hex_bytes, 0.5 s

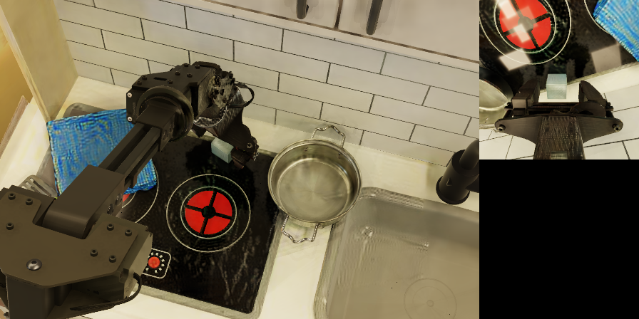R -18 770 422, 16 97 19, -79 1 61, 51. Camera 795, 0 89 46, 100 0 0

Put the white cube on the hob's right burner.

7E78057EB7F57F37EEFFF
